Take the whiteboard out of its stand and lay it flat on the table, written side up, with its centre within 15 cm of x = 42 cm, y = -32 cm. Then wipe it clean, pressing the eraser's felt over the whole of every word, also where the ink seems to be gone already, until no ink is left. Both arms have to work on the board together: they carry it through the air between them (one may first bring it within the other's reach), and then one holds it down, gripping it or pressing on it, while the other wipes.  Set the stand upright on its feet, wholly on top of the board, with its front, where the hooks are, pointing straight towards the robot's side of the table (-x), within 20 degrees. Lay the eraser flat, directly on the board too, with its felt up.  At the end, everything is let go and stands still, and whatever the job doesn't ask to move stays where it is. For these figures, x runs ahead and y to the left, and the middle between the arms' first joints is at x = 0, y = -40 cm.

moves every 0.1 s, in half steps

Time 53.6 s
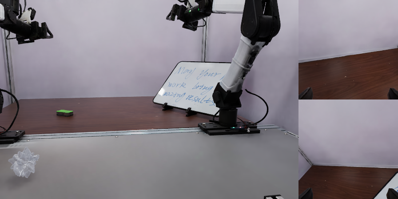C511 R530464544447514584582532547093 L381483527526524593596483477093

R515516506495498493500 L507522495493502505500
R532532513488498488500 L511544492485504508500
R548550518481494479494 L518572487475508514500
R555560521476490474494 L525588482471510518500
R537546510479486477500 L523582483473510518500
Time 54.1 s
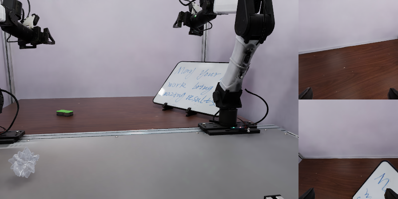C511 R540474548452528583587529540088 L384492525529535589596484475093

R534536505481482477500 L521588483471508520500
R534534501483480477500 L519590483470508522500
R534530503485480477500 L517582484473508520500
R543538507483482477493 L517590480470510522500
R541544507482480475493 L517590480470510522500
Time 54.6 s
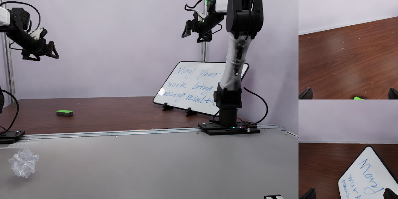C511 R549483552453545576589524540085 L388505523530551581595488473093

R536534504483480477500 L517582480473510520500
R541536507483480477500 L519588481470510522500
R541540507481480477500 L517590480470510522500
R538534506483482479500 L515582480473510520500
R541540507481482479494 L516586478472510522500
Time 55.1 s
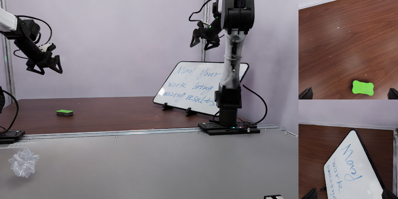C511 R560495556458563565589517542080 L393522519528569567594492468093

R541540507481482477494 L516586478470510522500
R540532506483484479500 L515578480475510520500
R538530506485484481500 L516584478470510522500
R534528503487486482500 L516586476470510522500
R530520501488488484500 L516578478473510520500
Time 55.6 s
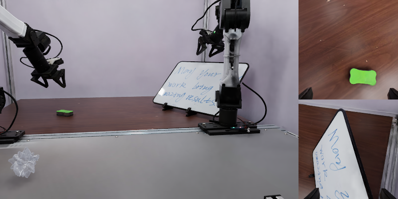C511 R568503558461575554588513546076 L397537516524583551593495464093

R520508499494492487500 L514574478475510518500
R511496496497494491500 L509564481477508517500
R503488494501496496500 L509558483479508517500
R500484498 L507552483481508515500
R500484500 L504534488488506512500
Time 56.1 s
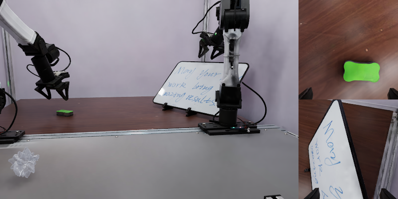C511 R570506558463578550587511547076 L400549513520590538592497461093

R502484500 L503524492492506511500
R500488500 L503520492493506509500
R500494500 L503522492491506509500
L503520492491506509500
L503518494493506509500
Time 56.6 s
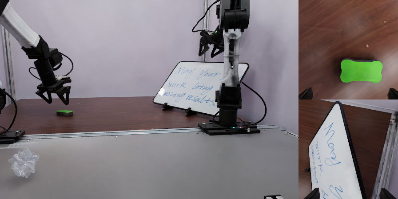C511 R570503558463578551587510548076 L401554512517593533591498459093

L505514497493506507500
L505512497495506507500
L502506500497504506500
L502500500499504506500
L502496502499504504500
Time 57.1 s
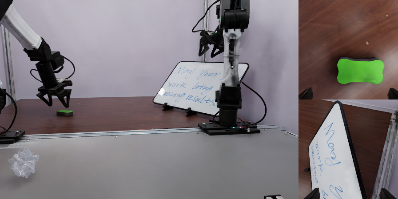C511 R570504558463578551587510548076 L401557511516594530591498458093

L502496502
L502496502
L502496502
L501494504
L501494504
L501492506
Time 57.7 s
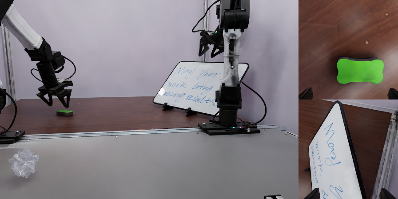C511 R570504558463578551587510548076 L401557511515595529590499457093

L500496502
hold
hold
hold
R499518504502500500490 L511506506
R499536506502500500490 L523514510
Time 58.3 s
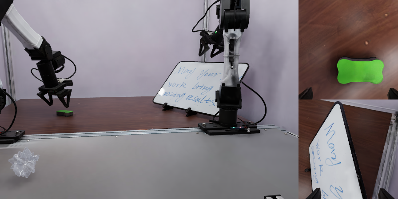C511 R570503558463578551587510548072 L401556511515595529590500456093

R498564510500502500484 L530526513
R498582510500502500490 L534534517
R493572509499500504486 L523534520505494497500
R491554507501500506492 L515532521507492497500
R479528495498496516484 L507524517507492497500
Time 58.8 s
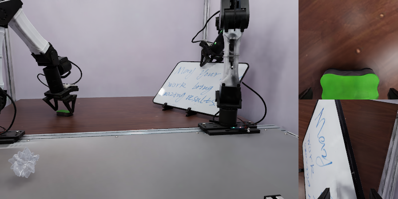C511 R570516559462578549587512548048 L406563512514595527589500454093

R467522479488490526489 L502518511505494497500
R455516463478486537483 L500516502502494498475
R443518451469482544489 L498512498502496498475
R436516441464478547482 L499514496500496498465
R437514437462478547487 L497514493500496498481
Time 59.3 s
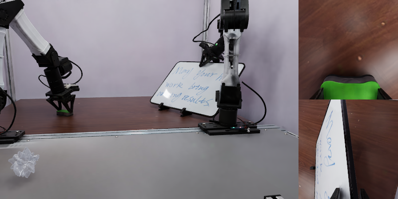C511 R566517558448574543581527552025 L407563514514594529589500455064

R443512438465480541475 L491498491498494498487
R454510446471484530481 L485480490498494500487
R463502452477484515485 L470466487498486500487
R476498462488484500489 L456454485498478500490
R479486466496482489491 L440456484500464500490
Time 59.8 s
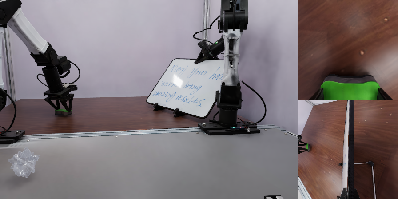C511 R556512550425560527564558550006 L404561513513595530591500459064

R481478467499482482494 L426468484500454500490
R487476470504482476500 L420484481498446500490
R489472470505486479500 L417496475496444499490
R494482473502492484500 L417498477498442500490
R497486483506494489497 L418494479500442500490
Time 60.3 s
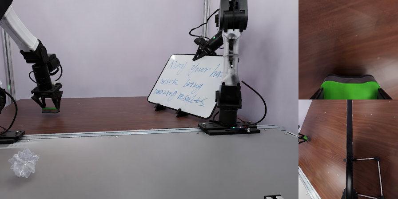C511 R554509546427565521565555552004 L391559510504595532599500488064

R496486487507494491497 L418492479502440500490
R496486489507494491497 L418492481502440500490
R496486489509494493497 L418492479500440500490
R496486489509494493497 L416494479500440502490
R498488489509494493497 L419494477500442502490
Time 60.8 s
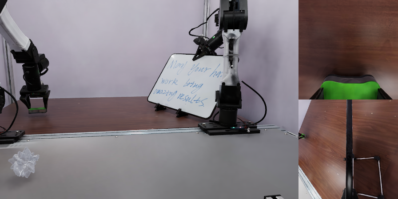C511 R553508546428566521565555553004 L377559509493595532597500523064

R497488491507496493497 L419496475500442502490
R501492494505498495497 L441496478500458502490
R502496498 L449498480500462502490
R504500503 L454502481500468502490
R503502505 L459504479500472502490
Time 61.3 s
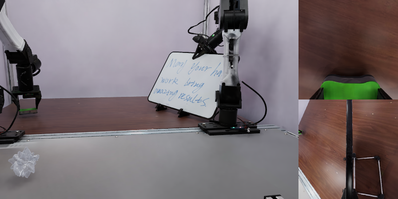C511 R553507544429567521565551556004 L368559507486595529590500544064

R503502505 L462510482500478502490
R501502504 L472514485500486502490
R502502502 L475514492502490502490
R502502502 L479514495502492502490
R501502504 L480516497502494502490
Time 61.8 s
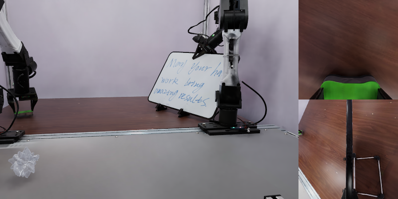C511 R553507544429567521565551556004 L364562505484595527586500551064

L482520497
L483522495
L485516496
L487512494
L489510492
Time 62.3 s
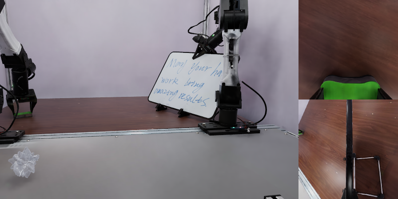C511 R553507544429567521565551556004 L363564505483594529585499552064

L491510491
L491510491
L491510491
L491510491
L493510491
L494510489
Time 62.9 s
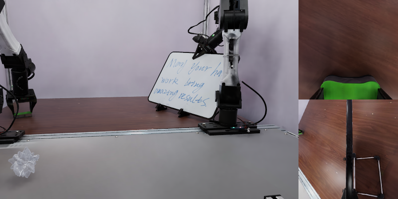C511 R553507544429567521565551556004 L362564506483594529585499553064

L494510489
R505490507 L494508489496500501514
R509478509502504500497 L494508489
R514460514502508500497 L496504487496500501519
R513446508499514504497 L497494495498500502508
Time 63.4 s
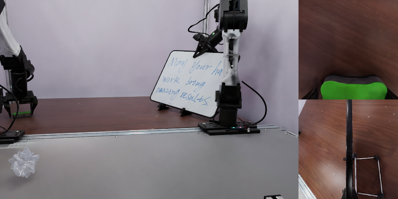C511 R555504548432569525568546557004 L362565504483595527585500553081

R510442504495518507497 L500470502500500502506
R501442496488520512497 L500452502
R481456489480518521497 L509428509503502496500
R470468487474516526497 L518402525509502491500
R457484491467514539497 L542398541517504480500
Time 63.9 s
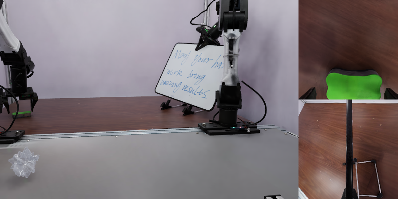C511 R557497552435569533573544552004 L362559505483595526585501553085

R449490500464512549497 L565410549519508467500
R450490498470508548497 L559440534513506470500
R439490499471506554497 L573448536514508462494
R434494496470504560497 L584448544517508458494
R435494490471504558497 L578448545516508460500
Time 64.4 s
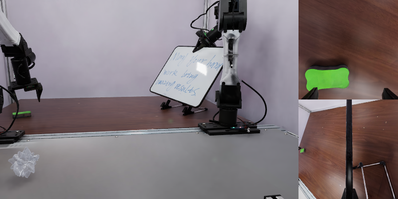C511 R555499555430565531571556542004 L369553509497595531585486551079

R429504487468504564497 L587444554519510456500
R427508487467504566497 L590446559519510454500
R433502485472502562497 L583452554517508458500
R432492483474502565497 L588446560521510455495
R430482483475504569497 L593438565524510453495
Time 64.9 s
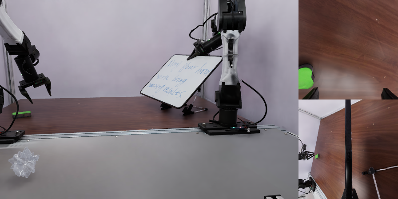C511 R548508557421555527561573530004 L380550515517592536582467546078

R436476480476502565497 L583440562523508457500
R433472475476500565497 L589434567525510455500
R433464477477500569497 L593432567526510451500
R439460474482498564497 L583434562523510457500
R436464472479496568497 L591430565526512453495
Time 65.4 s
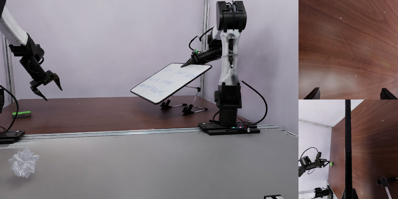C511 R541517559413540530546587516004 L391546523536583542574447541075

R437460478479494568497 L595424568528512450495
R444456473484490562497 L586426560525510455500
R444458473484488560497 L591422563526512451500
R443458475486486561497 L595416566528514450500
R452464470488484553497 L586420560528512454500
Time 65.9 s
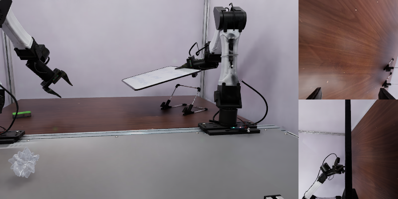C511 R533520561408517536520598505004 L404543531555569547561428534070

R454476470485482546497 L592416561528514452495
R458486471483484542497 L595410564528514450495
R468484473487486532497 L584416556527514456500
R478478472490488523497 L590412557528516452500
R488474474494492513497 L592404557530516450500
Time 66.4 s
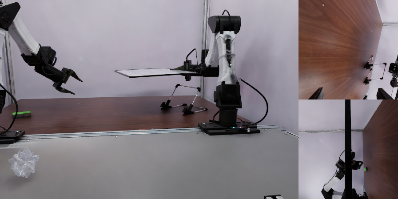C511 R527521560405501531501600500004 L414540539568554550547416528066

R492478476494494509497 L583406552530516454500
R493488481491496507497 L589404552530516452494
R495494483491496505497 L591398553532516450494
R494496485489498504497 L582400547531516456500
R498496489491498503497 L581402541531516458500
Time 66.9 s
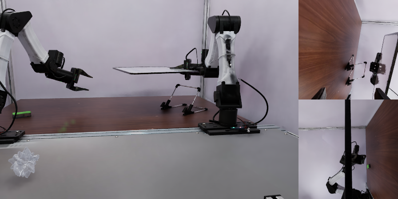C511 R527519558404498528498600500004 L427537548579533552527406519061

R499494496 L572402534529516460500
R500490500 L566402533528516462500
R502490502 L561410526526516466500
R502492502 L548418516522514473500
L543422511522514477500
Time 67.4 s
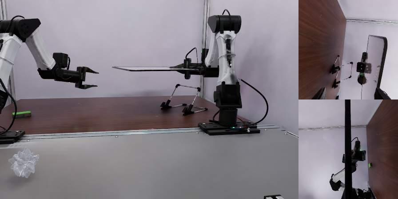C511 R526518557404498528497600497004 L435532554584516551511401512061

L539424508521512481500
R501502504 L539430508521512481500
L540434506519512483500
L540438504519512483500
L538438506519512485500
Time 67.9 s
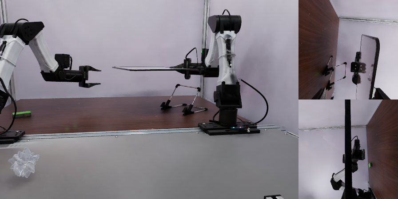C511 R526518557404498528497600496004 L438530556586508551504400509061

L534438503519512485500
L528440500518512489500
L525442498516510490500
L523446496515510492500
L523446496515510494500
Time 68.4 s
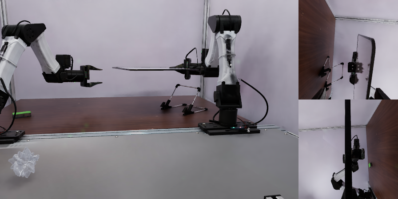C511 R526518557404499528497600496004 L439529557586505551501400507060

L523448496515510494500
L521454495513510494500
L513470494509506495500
L505486495
L500496498
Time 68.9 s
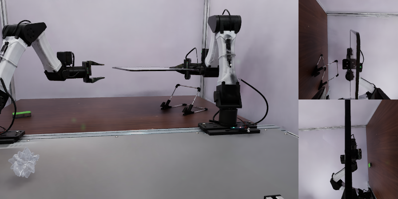C511 R526518557404499528498600497004 L443522557588499547498400500060

hold
hold
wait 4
L510494514496502501500
L522488528496506499500
L542480545494508499488
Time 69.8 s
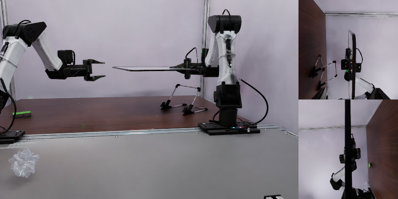C511 R526518557404498528497600497004 L444518559589497546497400498058

L552490553490510498488
L546514542484510501492
L542530531481508503481
L535534524483504503481
L533530521485502504488
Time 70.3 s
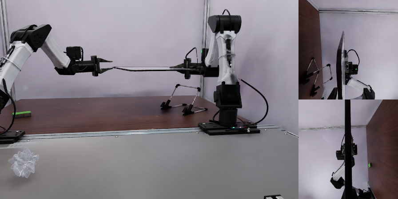C511 R526518557404498528497600497004 L452515566591496542496400500031

L531526519488502502500
L528526515489502502500
R494502497 L529526511489502502500
R493502495 L531526507491502503500
R493502493 L536526506491502503500
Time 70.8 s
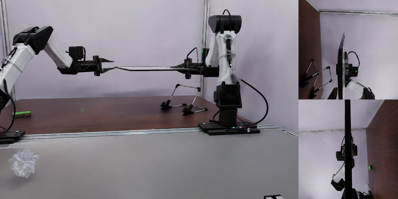C511 R527518558405498531497600497004 L453515569591497542496400501030

R493502491 L540526504491502503500
R493502491 L544526501491504503500
R492502489500494500497 L543526497491506503500
R492502487500492500497 L542526492491506503469
R490502486500492500497 L538526490491506503469
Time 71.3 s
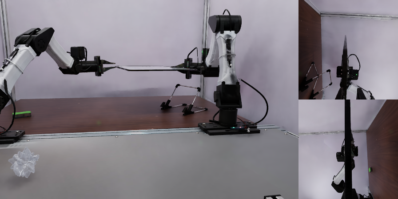C511 R528518559406498533497600498004 L454516572590498544496400502008

R490504484500492500497 L538522488493506503484
R490504484498492500497 L537512486496506501500
R490504484498492500497 L537512486496506501500
R490504484498492500497 L535512485498506502500
R490504484498490500497 L535512485498508502500
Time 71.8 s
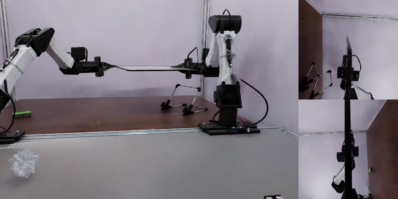C511 R528518559406498533497600498004 L455517572589499545497400503000

R490504484498490500497 L535512485498508502500
R490504484498490500497 L535512483498508502500
R490504484498490500497 L535512483498508502500
R490504484498490500497 L533512483498508502500
R490504484498490500497 L533512483498508502500
R490504484498490500497 L533512483498508502500
R490504484498490500497 L533512483498508502500
R490504484498490500497 L518512476498508502500
R490504484498490500497 L503512470498508502500
R490504484498490500497 L491514464498508502517
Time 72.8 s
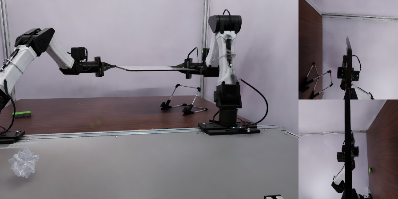C511 R528518559406498533497600498004 L455517572589498545497400503000

R490504484498490500497 L484514459498508502517
R490504486500492500497 L480500462498508500514
R494502489 L476482470502506498500
R502502500 L471470477506504499523
R518504517498512502497 L466462483509502497523
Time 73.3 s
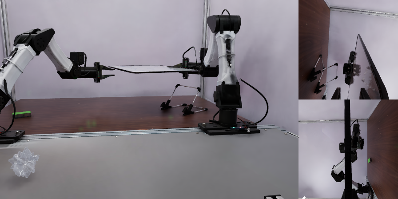C511 R524517554402498521498600500004 L454524567591503541499400510024

R519506523494516501497 L462454486511500498515
R517510523492516501497 L467446489513500496500
R515510521492514501497 L463448490513498496500
R511510518492512501497 L462452494513498496500
R506508511494508501497 L464458494511498498500
